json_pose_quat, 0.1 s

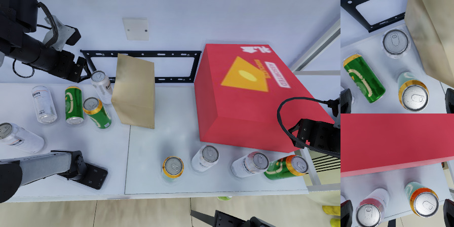R 268 -322 288, 45 3 -89, 7 -100 0, 93. L 249 361 279, 44 -2 -90, -2 -100 1, 93. Camera 7 0 693, 44 9 -89, 32 -95 6
{"right": {"position": [0.268, -0.322, 0.288], "rotation": [0.007, -0.972, -0.035, -0.232], "gripper": 0.093}, "left": {"position": [0.249, 0.361, 0.279], "rotation": [0.009, 0.974, -0.009, 0.227], "gripper": 0.093}}

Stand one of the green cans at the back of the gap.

{"right": {"position": [0.247, -0.292, 0.284], "rotation": [-0.007, -0.960, -0.049, -0.276], "gripper": 0.092}, "left": {"position": [0.219, 0.353, 0.268], "rotation": [0.032, 0.957, -0.062, 0.281], "gripper": 0.092}}
